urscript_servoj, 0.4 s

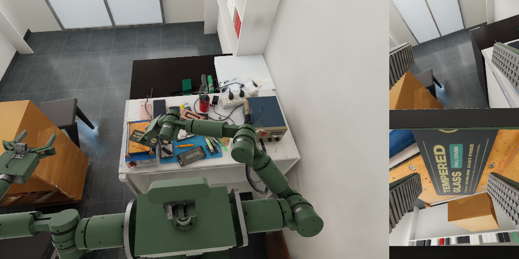R joints -129 -125 153 -53 -24 -44 8, 477 203 141, 24 55 -80, -89 44 3, 75. L joints -138 1 58 -128 83 -99 159, 340 511 444, 94 1 -35, -10 -95 -29, 85. Camera -123 -32 1125, 53 -4 -85, -9 -100 -1
servoj([-2.2455, -2.1770, 2.6684, -0.9270, -0.4211, -0.7661, 0.1476]) # right
rq_move(30) # right
servoj([-2.4024, 0.0099, 1.0046, -2.2412, 1.4528, -1.7231, 2.7685]) # left
rq_move(0) # left

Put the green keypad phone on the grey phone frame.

servoj([-2.2046, -2.1065, 2.6918, -0.9715, -0.4049, -0.7922, 0.1280]) # right
rq_move(81) # right
